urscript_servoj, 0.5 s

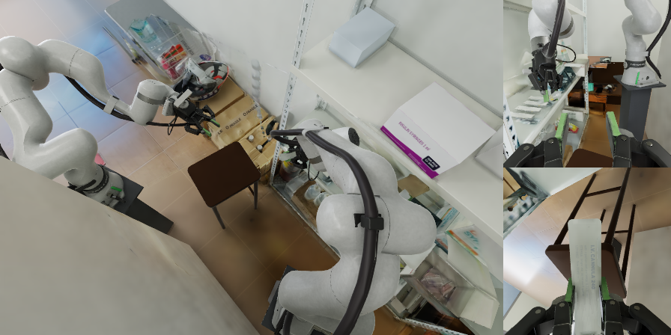R joints 4 18 19 -130 51 145 26, 472 -184 878, -8 54 -84, -72 -61 -33, 31. L joints 64 67 -76 -142 -48 145 142, 388 124 996, -15 -99 -1, -99 15 1, 48. Camera -24 -264 1938, 33 17 -93, 46 -89 0
servoj([0.0720, 0.3153, 0.3345, -2.2742, 0.8855, 2.5326, 0.4526]) # right
rq_move(169) # right
servoj([1.1132, 1.1729, -1.3227, -2.4841, -0.8453, 2.5334, 2.4731]) # left
rq_move(120) # left

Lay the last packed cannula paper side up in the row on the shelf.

servoj([0.2065, 0.4564, 0.1839, -2.1325, 0.5048, 2.6288, 0.5665]) # right
rq_move(255) # right
servoj([1.1088, 1.1820, -1.3222, -2.4794, -0.8567, 2.5374, 2.4822]) # left
rq_move(121) # left
